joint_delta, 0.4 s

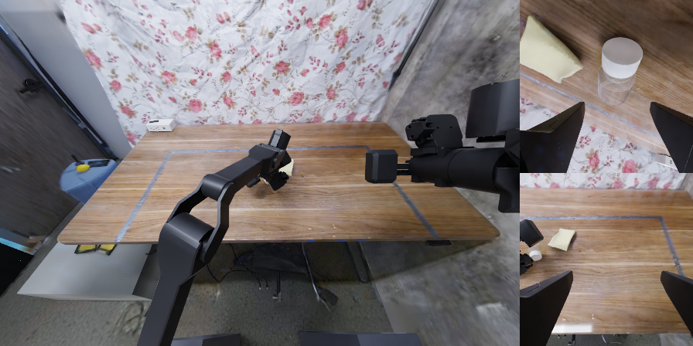R joints -1 69 73 -44 1 -1, 351 -261 279, 76 -3 -65, -2 -100 2, 86. L joints -29 138 116 -34 -22 126, 552 20 71, 64 7 -76, -43 86 -28, 64. Camera 83 40 541, 69 0 -72, -2 -100 -1

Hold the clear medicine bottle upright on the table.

L494526537466484533502
